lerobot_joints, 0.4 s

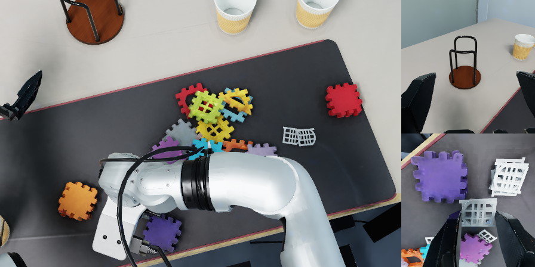R joints -100 -14 92 15 9 18 75, 254 54 57, -1 -3 -100, 51 86 -3, 30. L joints -63 37 7 54 -14 10 -58, 460 193 185, 77 -62 -15, -63 -78 0, 82. Camera 58 1 929, 32 -6 -95, -19 -98 0
{"right_j1.pos": -100.0, "right_j2.pos": -14.3, "right_j3.pos": 92.2, "right_j4.pos": 15.3, "right_j5.pos": 9.0, "right_j6.pos": 18.2, "right_j7.pos": 74.5, "right_grip.pos": 37, "left_j1.pos": -62.6, "left_j2.pos": 37.0, "left_j3.pos": 6.6, "left_j4.pos": 53.5, "left_j5.pos": -13.7, "left_j6.pos": 10.3, "left_j7.pos": -57.7, "left_grip.pos": 100}

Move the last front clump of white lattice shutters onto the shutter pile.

{"right_j1.pos": -100.8, "right_j2.pos": -4.7, "right_j3.pos": 92.0, "right_j4.pos": 28.1, "right_j5.pos": 10.2, "right_j6.pos": 14.5, "right_j7.pos": 74.3, "right_grip.pos": 32, "left_j1.pos": -62.6, "left_j2.pos": 37.0, "left_j3.pos": 6.6, "left_j4.pos": 53.5, "left_j5.pos": -13.7, "left_j6.pos": 10.3, "left_j7.pos": -57.7, "left_grip.pos": 100}
